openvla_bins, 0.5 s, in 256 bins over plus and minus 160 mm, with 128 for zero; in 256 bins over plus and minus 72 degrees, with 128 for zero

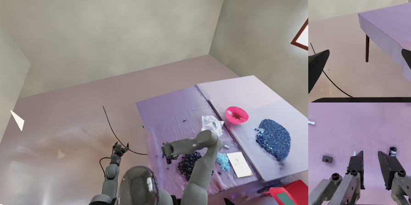R 124 550 1279, 3 68 73, 20 71 -67, 23. L -283 360 1282, 9 -50 86, 100 7 -7, 98. Camera 1348, -2 -68 -73

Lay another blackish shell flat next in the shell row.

129 147 115 128 130 130 56 128 128 128 128 128 128 255
